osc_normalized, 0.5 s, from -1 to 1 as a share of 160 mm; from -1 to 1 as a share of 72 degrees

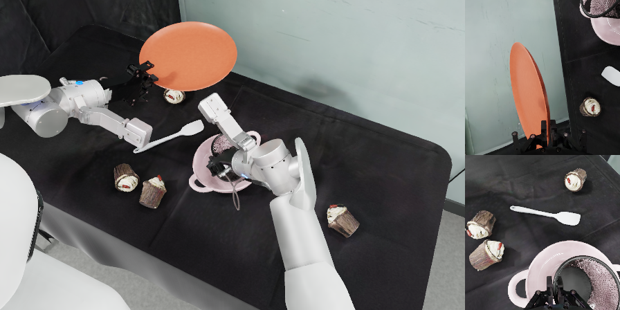R 468 26 122, 26 64 -72, 93 -36 1, 6. L 512 205 243, 87 -25 -42, -41 10 -91, 5. Camera 73 -227 871, 47 25 -84, 47 -88 0

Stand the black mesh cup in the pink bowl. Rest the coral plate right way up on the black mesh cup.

[-0.002, 0.021, -0.079, -0.001, 0.006, -0.002, 0.09, 0.000, 0.000, 0.000, 0.000, 0.000, 0.000, 1.00]
